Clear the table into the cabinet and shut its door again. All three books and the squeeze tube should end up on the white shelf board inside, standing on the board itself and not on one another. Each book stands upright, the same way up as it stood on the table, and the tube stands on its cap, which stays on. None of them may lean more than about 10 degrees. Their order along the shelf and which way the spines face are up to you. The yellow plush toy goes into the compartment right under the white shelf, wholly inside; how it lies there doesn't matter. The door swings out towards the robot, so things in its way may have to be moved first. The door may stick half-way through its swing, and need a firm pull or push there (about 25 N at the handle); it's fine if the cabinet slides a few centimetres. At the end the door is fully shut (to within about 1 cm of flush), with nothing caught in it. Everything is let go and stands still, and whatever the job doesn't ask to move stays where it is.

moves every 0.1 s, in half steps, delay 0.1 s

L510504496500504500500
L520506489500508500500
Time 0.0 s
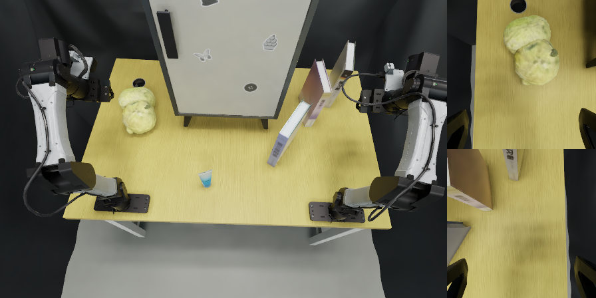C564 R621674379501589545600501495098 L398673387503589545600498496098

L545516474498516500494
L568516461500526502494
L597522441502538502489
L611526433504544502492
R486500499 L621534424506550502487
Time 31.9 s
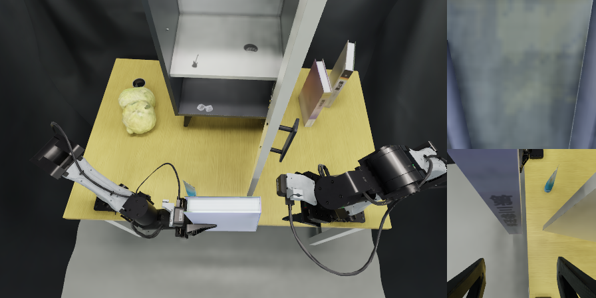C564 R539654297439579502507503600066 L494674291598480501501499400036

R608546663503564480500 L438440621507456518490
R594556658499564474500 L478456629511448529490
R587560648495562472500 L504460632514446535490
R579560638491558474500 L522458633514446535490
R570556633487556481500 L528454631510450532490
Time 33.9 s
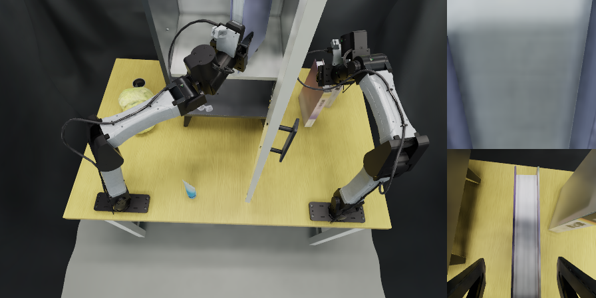C564 R592681414495583556600500508066 L517626407551486585586504449036

R505524476486504499500 L543506564
R505524476486504499500 L533496553500502494490
R505524476486504499500 L524496541500502494490
R505524476486504499500 L511492521
R505522476486502499500 L502488508
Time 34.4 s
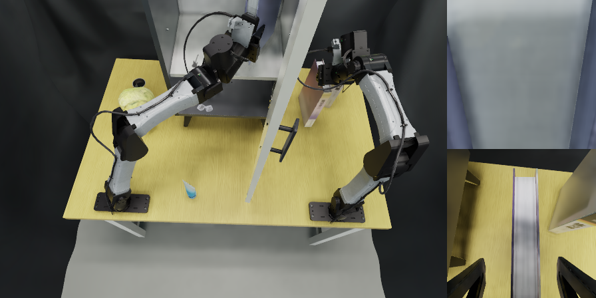C564 R592681414496583556600500507066 L525630420551487585586504449036

R503514482490502498500 L496484500
R501508488 L496482498500500494490
R500504494 L494482500500500494490
L494482500500500494490
L494484500500500494490
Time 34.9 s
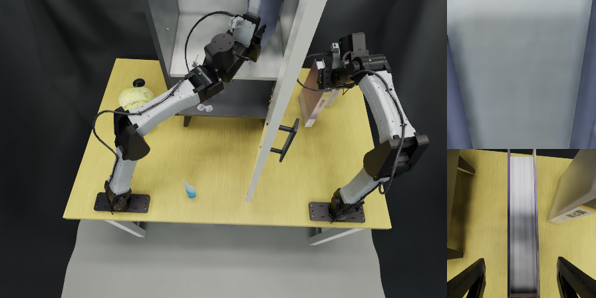C564 R593684412497586551600500506066 L526630420552487584585504448036

R498496502 L496492502
R498496502
R498496502 L500504504
R498496502 L500504502
R500496502 L502504500
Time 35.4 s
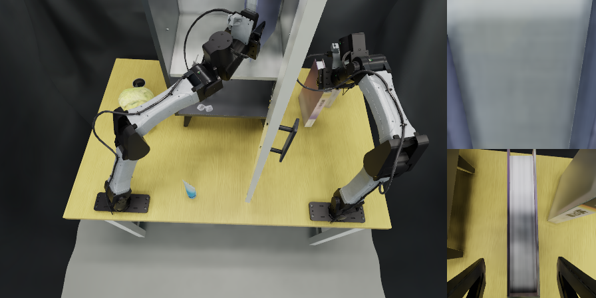C564 R593684412497586551600500506066 L525628420552486585585502448036

R500496502 L502504500
R500496502 L502504500
R500496502 L502504500
L502504500
R498496502
R498496502
hold
R500506508 L502510500
R499514512 L502518500
R499534522502500500495 L502530500
R500558532500498500495 L502542500
R500574538498498500493 L498538496
R498576544500500500495 L492520492
R500560540502500502495 L487496489504500494490
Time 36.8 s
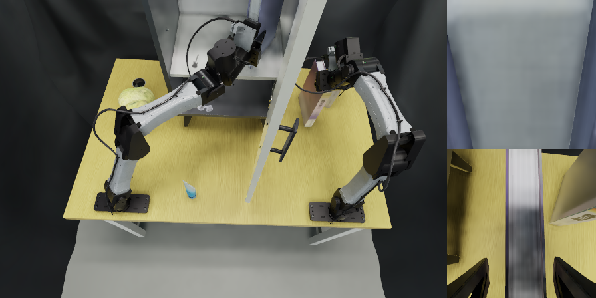C564 R592692415498586550600500506059 L527637422552488585585503448036

R502544534 L485496489
R503522524 L487496489500500500516
R501514514 L487496489500500502516
R500512508 L487498489500500502514
R500514504 L496536496491500514500
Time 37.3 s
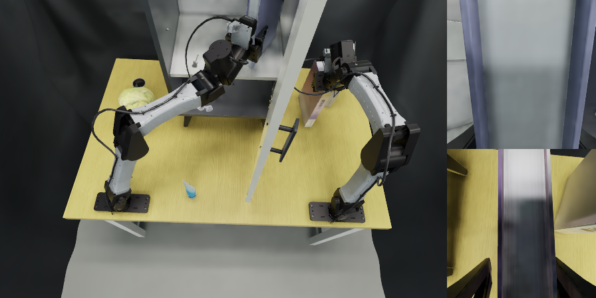C564 R592697419498585552600500505055 L525628420550476583585497448051

R502514502 L517588511481500527500
R502516500 L533622524476498535500
R502514500498498500460 L537624528476498535500
R500510500498498500460 L531606525477498531500
R498508500498498500464 L527590523481498527500
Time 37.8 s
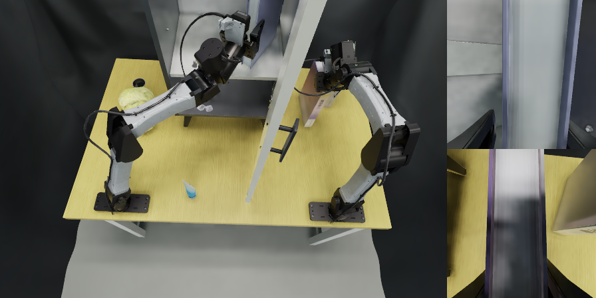C564 R593697420497585552600500506035 L522625418551474582585496447051

R498510500498500500468 L521574517485498521500
R498510500498500500468 L513550511489498517500
R498510500498500500468 L504524504492498508500
R498510500 L494504490
R498510500 L485490479
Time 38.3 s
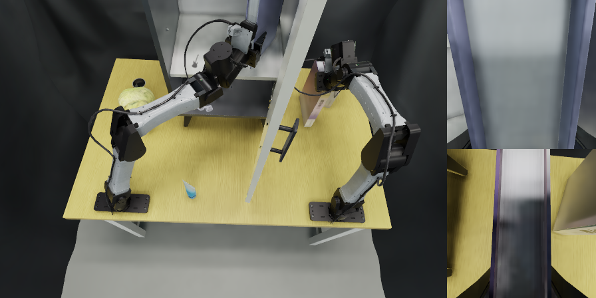C564 R593697420497585552600500506033 L526636420552486584585502448051

R498510500 L468482455
R498510500 L451462428504500494500
R498502500 L433424403509502488500
R498494500 L423394394515502479500
R498474500 L419392398515500477500
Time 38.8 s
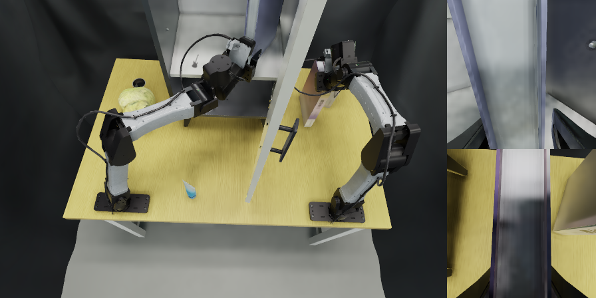C564 R593697420497585552600500506033 L522646412553496585585506447051

R498456500 L423412406513498481500
R498448500 L440434427511498485500
R498442498 L453450446509498488500
R498444496506500502490 L467456470510498490500
R498446496510500502490 L475458481508498490500
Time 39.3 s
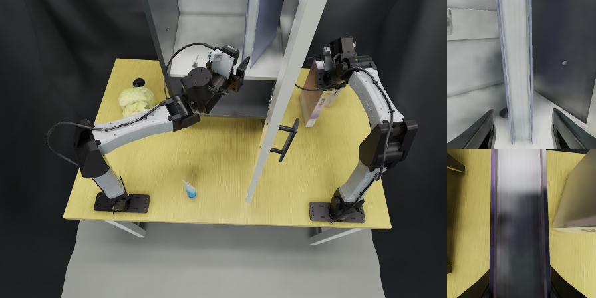C564 R593697420498588548600499506032 L513638398553491584585504447051

R498448502512500501490 L479454485508498490500
R498448502512500501490 L479452485507500488500
R496448502512500501490 L481452485507500488500
R496448502512500501490 L481452483507500488500
R496450506514500503490 L481454485508500490500
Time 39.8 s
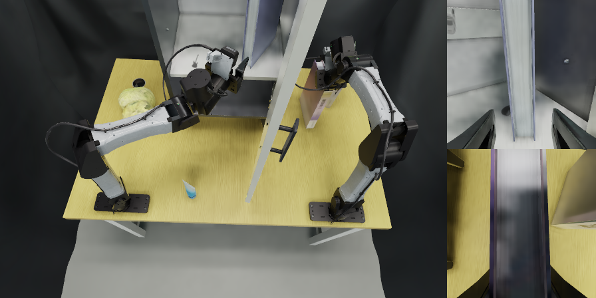C564 R593696419498589546600499506032 L512638398552490585585504448051

R497454512516500503490 L485464489508500492500
R497458516516500503490 L492480496504500496500
R497462514516500501490
R498468510514500501490 L504510504
R500476508512500501490 L504510504
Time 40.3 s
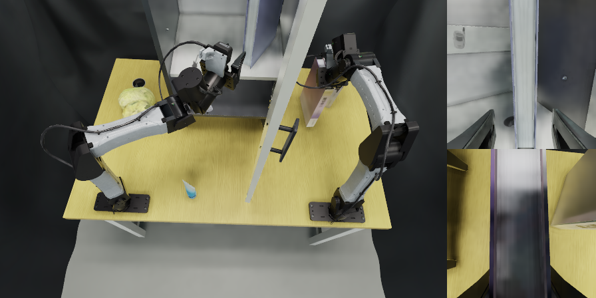C564 R593693419497588547600500506032 L509631395551484584585501448051

R500484508508500500490 L504510504
R500494506 L504510504
R500502506 L504510504
R502504504 L504510502
R500506502 L504510502
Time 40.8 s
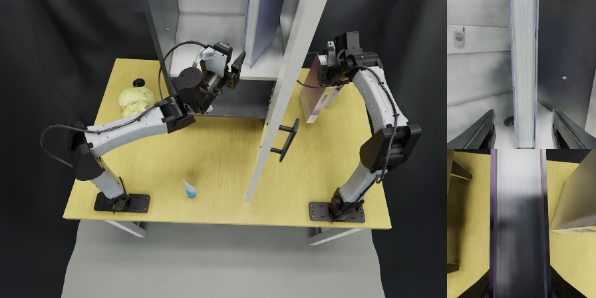C564 R592690419497586551600500506032 L509631395551484584585501448051

R500506502 L504508502
R500506502 L504508502
R502506502 L504506502
R502506500 L504504502
R502506500 L504504502
R502506500 L504504502
R500506500
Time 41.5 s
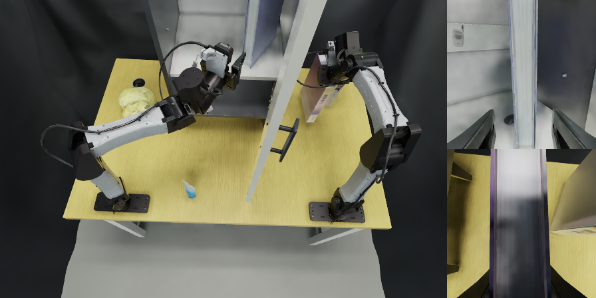C564 R593690420497586552600500506032 L509632396552485584585502448051

R500506500
R500506500
R500506500
R500506500
R500506500
R500506500
R500506500
R500506500
R500506500
R498494496 L493498488
R498482494 L489500477502502498500
R486460467498492500490 L481514445502508498505
R475442439498484500490 L470522413502514498505
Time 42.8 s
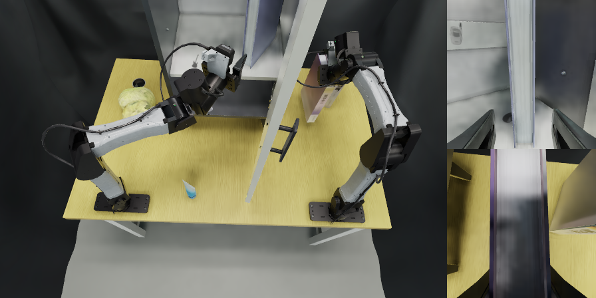C564 R593689420497586551600500506032 L510635395552487584585503447052

R455436392500472502490 L458524378504520494506
R441428351500464502490 L451514358505526488500
R435430323502458504490 L449520350505530486505
R435444317498456504490 L451530352505532486500
R442468331494456502490 L455540356505532488506
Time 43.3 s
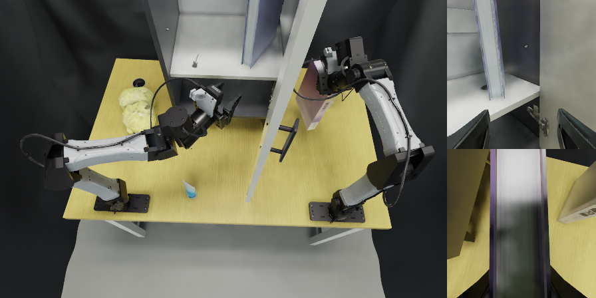C564 R584678400489584553597498523032 L506646368567489573574504433061

R449488346490458500490 L457546358503534488500
R453496356488458499490 L455546360503536488506
R457496356490456498490 L451546362503538486500
R457492348490450498490 L449546364501538486505
R458492338492446500490 L449548364499540488500
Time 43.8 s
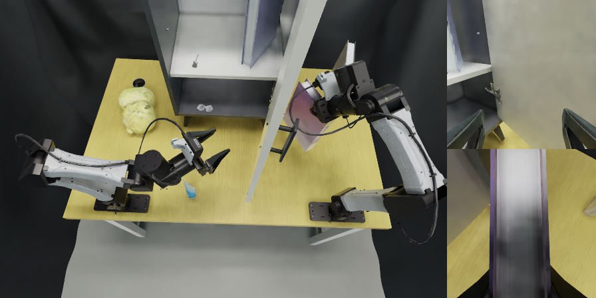C564 R572672372475584548587498550032 L499660336585486551552504415070

R458496328490440498490 L450552366499542488500
R461502322490434496490 L448554370498542490500
R467504321488430495490 L448556372498544492500
R476506325488430493490 L448552374496544492500
R482504337490434490490 L455544394494538492500
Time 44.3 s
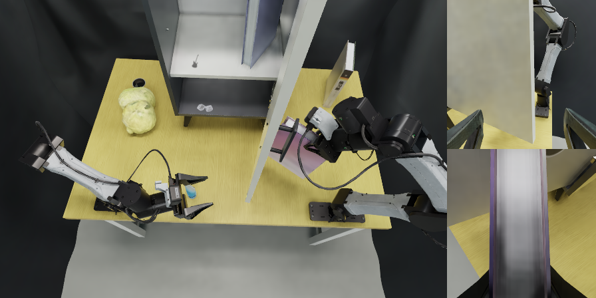C564 R561667338453583531553498585032 L491674305597486519520505402072

R485498347494438490490 L462536410494532494500
R475486363496448494490 L485524445494520494500
R462480378498456496490 L500512468494512494500
R433478399500472496490 L504502492494506494500
R408480414500484496490 L498494500494504494500
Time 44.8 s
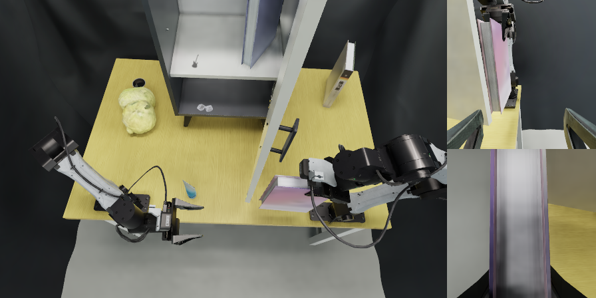C564 R554665304446584501503501600032 L488683288599487501502505400072

R379482432 L494488502494504492500
R361482443 L494490502494504494500
R368476456500508506490 L496492502494502494500
R380474468500508508490 L496496502496502496500
R419480482500508506490 L496498502
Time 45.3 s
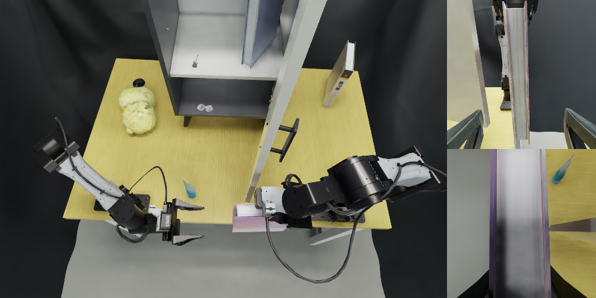C564 R527663289450587498497500600032 L488681288599485501502503400072

R450488492502508502490 L496502502
R484496503502506500490 L498502502
R502498508504506498490
R512498509504504498490
R512498509502504498490
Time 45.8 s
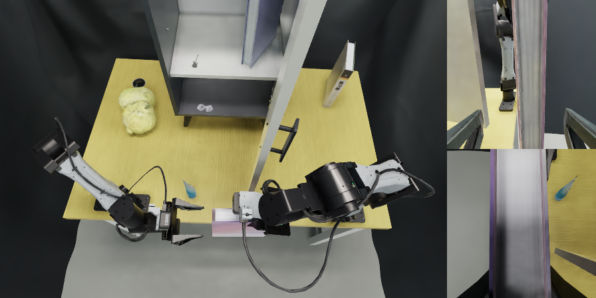C564 R516661287447585499499501600032 L487681288599484501501502400072

R510498508
R510498508
R510498508
R508498506
R506496504
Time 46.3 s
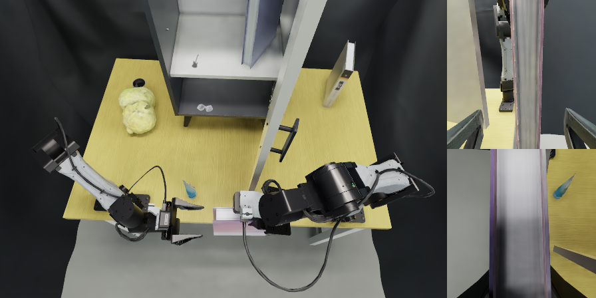C564 R517662287449586500500500600032 L487681289599484501501502400072

R504494504
R504494502
R502494502
R502494500
R502494500
R502494500
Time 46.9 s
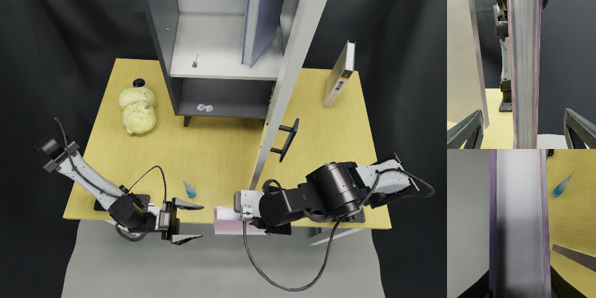C564 R517662287449586500500500600032 L487681289599484501501502400072

hold
hold
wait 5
L512504499
L526504499
L560508497500502500493
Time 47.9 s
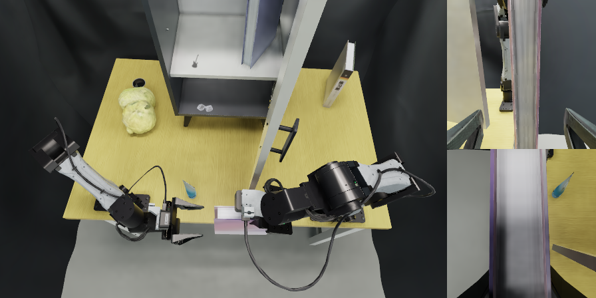C564 R518661288448586500500500600032 L488682289599484501501502400072

L588500492498504498493
L605484487494506492491
L609472481491508488495
L585468480491508486495
L561470481491508486500
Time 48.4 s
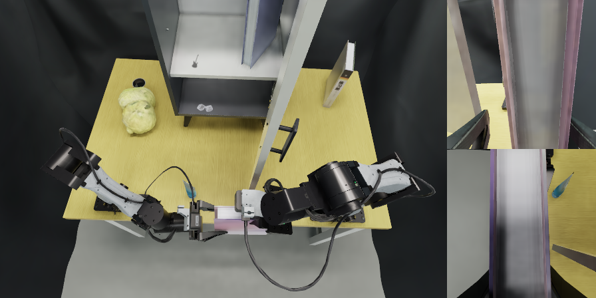C564 R518661288448586500500500600032 L506688290599490503504505400060

L531470484491508486500
L518472489493506488500
L510476492494504490460
L508476494496502490460
L508478494496502492462
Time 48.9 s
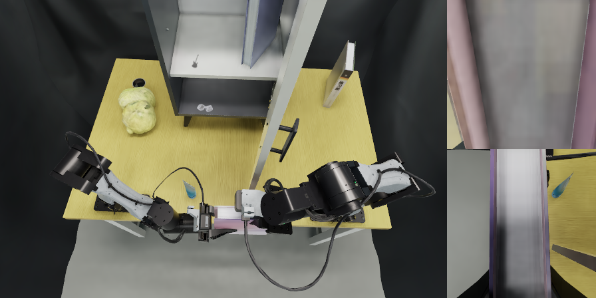C564 R518661288448586501501500600032 L511687289599488500500504400035

L508478498496498492470
L508478500496500492470
L506480500496500492470
R494504498 L502480500496500492490
R494504498 L500482500496500494490
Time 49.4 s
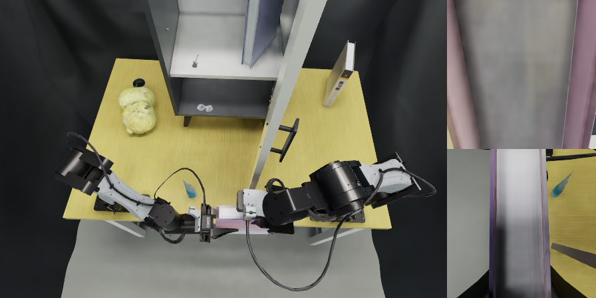C564 R519661288449586501500500600032 L512687288599487500500503400031

R492504498 L500480500498500494490
R492504498 L500480500498500494490
R492502498 L500482500498500494490
R492504498 L500482500498500494490
R492504498 L500482500498500494490
R494504496 L500484500498500494490
R494504496 L498484500498500494490
R492504496 L498484502
R492504498 L498484502
R492504498 L498486500
R492504496 L498486500
R492504496 L498486502
R494504496 L498486500
R492504498 L498486500
R494504498 L498486502
R494504496 L498486500
R494504496 L498486500
R494504498500500500535 L498486502
R494504498500500500535 L498488500
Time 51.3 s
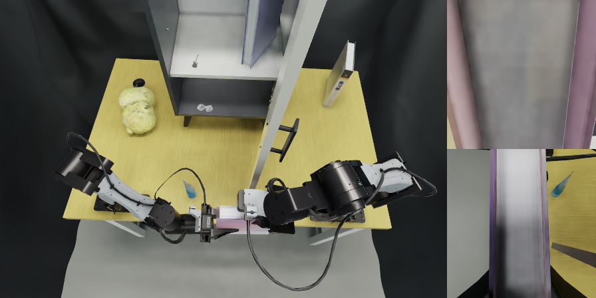C564 R519660288448585500500500600035 L512686288599487500500502400031

R498506498502500498528 L498488500
R530528509507500480500 L498494500
R543538514509500472500
R545538516509500472500 L498504500
R547536514509500472500 L498504500
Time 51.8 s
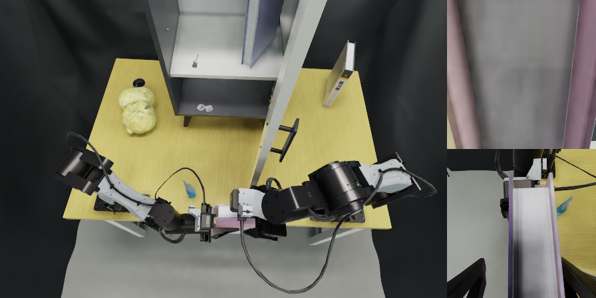C564 R512656286439579497500503600066 L512684288599485500500502400031

R559526513507500476500
R567516513507500478500
R593504516505502482500 L484496501
R617494514505502484500 L472492501
R648492539504508490500 L437478513500498500490
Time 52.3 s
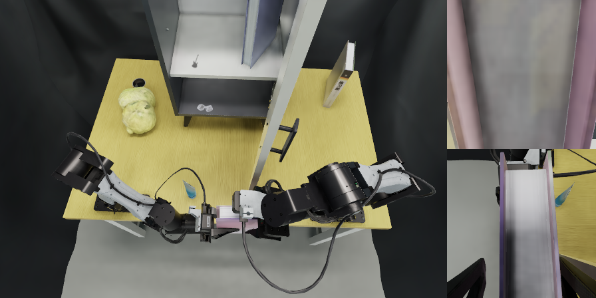C564 R516659286444583499500501600066 L512685288599486500500502400031

R661492568504516496500 L407464524500494500490
R661498608504530500500 L390450547500486502490
R650498631504540504500 L393450565504480508490
R633508650506554502500 L416462594509468518490
R622518656506562496500 L437480607513462529490
